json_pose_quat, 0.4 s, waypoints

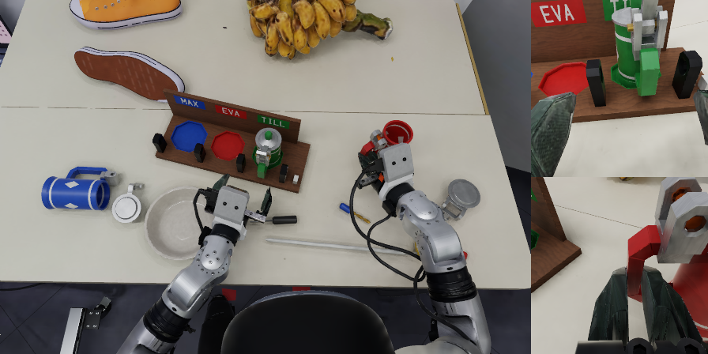R 373 -183 77, 88 31 -36, 33 -94 1, 9. L 329 52 65, 90 -35 -24, -38 -93 -5, 81. Camera 79 30 678, 39 -2 -92, -5 -100 0
{"right": {"position": [0.373, -0.183, 0.077], "rotation": [0.092, -0.812, -0.142, -0.558], "gripper": 0.009}, "left": {"position": [0.329, 0.052, 0.065], "rotation": [0.098, 0.770, -0.167, 0.608], "gripper": 0.081}}

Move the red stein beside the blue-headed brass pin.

{"right": {"position": [0.341, -0.124, 0.074], "rotation": [0.147, -0.796, -0.224, -0.542], "gripper": 0.000}, "left": {"position": [0.317, 0.081, 0.084], "rotation": [0.087, 0.808, -0.239, 0.532], "gripper": 0.082}}
